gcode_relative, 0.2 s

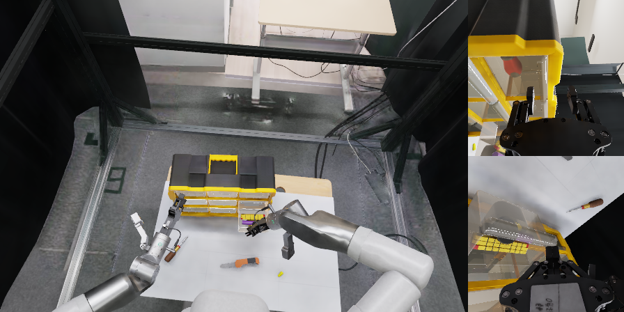R 374 -38 233, 0 49 -87, -73 59 33, 0. L 433 221 300, 96 -27 1, -1 0 100, 44. Camera 56 15 1346, 48 3 -87, 10 -99 2

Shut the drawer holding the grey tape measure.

T1 G91 G1 X-4.8 Y-2.0 Z-3.1 A4.3 B2.4 C-6.6 S0.0
T2 G91 G1 X0.0 Y0.0 Z0.0 A0.0 B0.0 C0.0 S45.0
